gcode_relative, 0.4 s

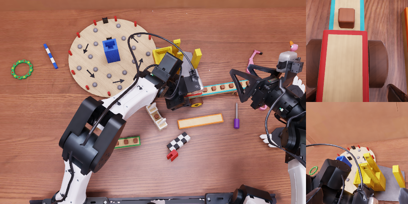R 319 -217 318, 79 55 -27, 40 -80 -45, 69. L 353 -111 51, 5 -62 -79, -99 -15 6, 53. Camera 48 24 895, 32 -2 -95, -3 -100 1

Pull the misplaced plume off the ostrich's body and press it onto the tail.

T1 G91 G1 X0.0 Y0.0 Z0.0 A0.0 B0.0 C0.0 S70.2
T2 G91 G1 X1.1 Y-0.6 Z-0.1 A0.0 B0.0 C0.0 S53.0
